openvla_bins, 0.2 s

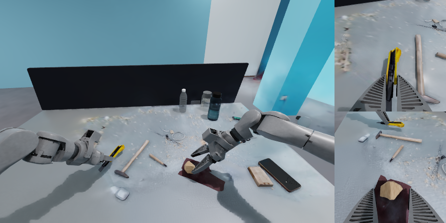R 133 255 669, -60 64 47, 12 -51 85, 87. L -298 239 691, 16 41 90, 97 13 -23, 27. Base. Camera 607, -1 -86 -51

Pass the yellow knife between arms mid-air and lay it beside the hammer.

128 128 128 128 128 128 186 122 135 132 127 124 129 0 128 128 128
